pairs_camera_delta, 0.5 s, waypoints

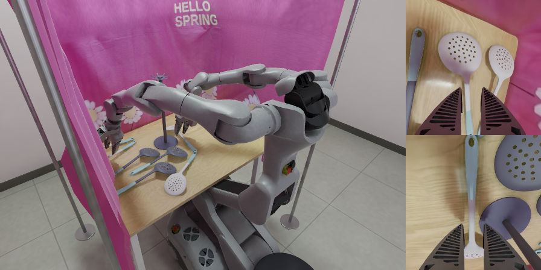R -137 -15 1526, -26 66 70, -80 25 -54, 43. L -491 77 1342, -32 62 71, -76 -61 20, 43. Camera 897, 0 -83 -57

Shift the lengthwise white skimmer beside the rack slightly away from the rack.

R: position x=+1 y=+12 z=+11 rotation rx=+0.3 ry=+0.7 rz=+0.1 grip=+1 | L: position x=+0 y=+0 z=+0 rotation rx=-0.1 ry=+0.1 rz=+0.0 grip=+1
